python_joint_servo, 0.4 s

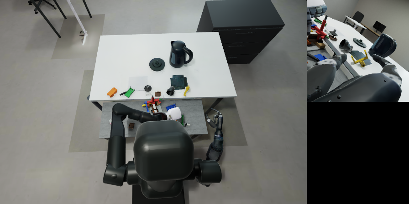R joints 9 -13 -33 -16 9 -10 14, 355 -360 156, 75 66 -2, 57 -64 51, 46, tips -1 94 169, -4 160 182, -10 98 117, -31 99 119, -48 100 120. L joints -79 15 -90 -15 42 23 -26, 360 -128 87, 38 1 -93, 7 -100 2, 37, tips -7 109 158, -6 170 168, 8 110 110, 33 113 109, 41 114 111. Camera 40 24 1092, 40 1 -92, -2 -100 -2
right.servo_j([0.156, -0.234, -0.581, -0.281, 0.154, -0.168, 0.240])
right.gripper.move(0.046)
right.move_thumb(-0.001, 0.094, 0.169)
right.move_index(-0.004, 0.160, 0.182)
right.move_middle(-0.010, 0.098, 0.117)
right.move_ring(-0.031, 0.099, 0.119)
right.move_little(-0.048, 0.100, 0.120)
left.servo_j([-1.377, 0.268, -1.575, -0.262, 0.739, 0.408, -0.455])
left.gripper.move(0.037)
left.move_thumb(-0.007, 0.109, 0.158)
left.move_index(-0.006, 0.170, 0.168)
left.move_middle(0.008, 0.110, 0.110)
left.move_ring(0.033, 0.113, 0.109)
left.move_little(0.041, 0.114, 0.111)

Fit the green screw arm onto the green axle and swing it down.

right.gripper.move(0.050)
right.move_thumb(-0.001, 0.095, 0.168)
left.servo_j([-1.340, 0.086, -1.663, -0.127, 1.000, 0.318, -0.564])
left.gripper.move(0.035)
left.move_thumb(-0.007, 0.110, 0.158)
left.move_index(-0.006, 0.171, 0.168)
